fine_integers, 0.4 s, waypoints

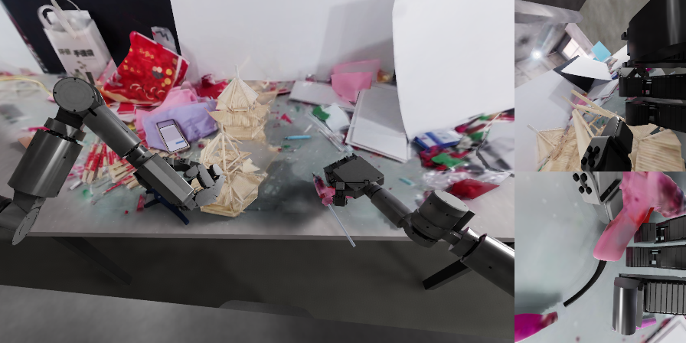R 545 -209 25, 0 1 -100, -100 5 0, 23, tips -60 -75 128, -67 -110 133, -36 -112 120, -6 -90 64. L 432 164 232, 90 -38 -19, -43 -85 -32, 1, tips -58 99 109, -54 108 107, -27 120 112, -11 105 33. Base. Head 5 50. Camera 61 6 679, 64 7 -77, 9 -100 -1
54469,-20945,2526,-21573,22716,50,2289,-5985,-7513,12846,-6663,-11020,13263,-3639,-11239,11991,-557,-8996,6391,43210,16406,23219,22340,-8509,19676,123,-5790,9894,10924,-5443,10754,10743,-2686,12026,11188,-1108,10494,3265,0,0,0,879,8725

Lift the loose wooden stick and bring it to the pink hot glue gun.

54473,-20967,2460,-21576,22726,48,1014,-5918,-7534,12865,-6655,-11005,13254,-3656,-11285,12034,-558,-8992,6379,43623,16472,22911,22371,-8500,19667,27,-5759,9833,11002,-5432,10711,10703,-2660,11937,11126,-1119,10495,3228,-6,-8,0,867,8711
